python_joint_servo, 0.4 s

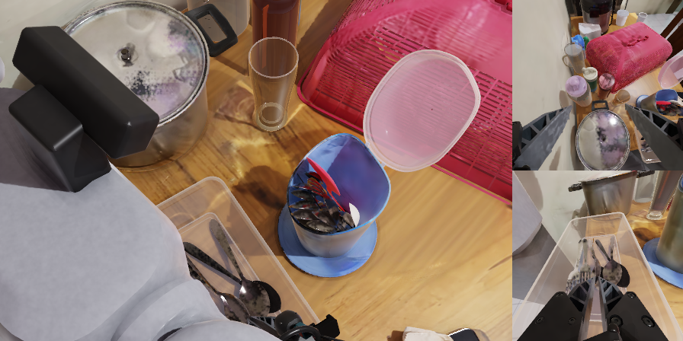R joints 12 -31 -90 -128 44 -23 -7, 130 -91 61, 8 79 -60, 97 -21 -15, 4. L joints 62 49 -73 -124 -130 47 -8, 353 293 419, 54 -17 -82, -27 -96 2, 83. Camera -38 -258 971, 33 32 -89, 70 -72 0
right.servo_j([0.216, -0.535, -1.565, -2.229, 0.774, -0.402, -0.118])
right.gripper.move(0.004)
left.servo_j([1.087, 0.860, -1.274, -2.168, -2.274, 0.812, -0.138])
left.gripper.move(0.083)

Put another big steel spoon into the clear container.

right.servo_j([0.206, -0.532, -1.563, -2.230, 0.760, -0.393, -0.132])
right.gripper.move(0.014)
